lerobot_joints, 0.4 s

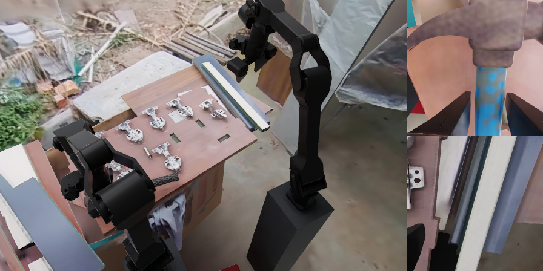R joints -7 111 115 -84 -2 -23, 396 -273 194, 17 2 -98, 27 -96 3, 86. L joints 14 85 56 -64 2 -68, 224 279 69, -3 -5 -100, 99 -13 -3, 20. Camera -237 217 725, 61 -31 -73, -45 -89 0
{"right_j1.pos": -7.0, "right_j2.pos": 111.3, "right_j3.pos": 115.1, "right_j4.pos": -83.8, "right_j5.pos": -2.1, "right_j6.pos": -22.7, "right_grip.pos": 100, "left_j1.pos": 14.3, "left_j2.pos": 84.7, "left_j3.pos": 56.3, "left_j4.pos": -63.9, "left_j5.pos": 2.2, "left_j6.pos": -68.2, "left_grip.pos": 24}

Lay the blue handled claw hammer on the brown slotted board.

{"right_j1.pos": -7.0, "right_j2.pos": 111.3, "right_j3.pos": 115.1, "right_j4.pos": -83.8, "right_j5.pos": -2.1, "right_j6.pos": -22.7, "right_grip.pos": 100, "left_j1.pos": 14.3, "left_j2.pos": 87.5, "left_j3.pos": 54.1, "left_j4.pos": -59.0, "left_j5.pos": 2.2, "left_j6.pos": -68.4, "left_grip.pos": 0}
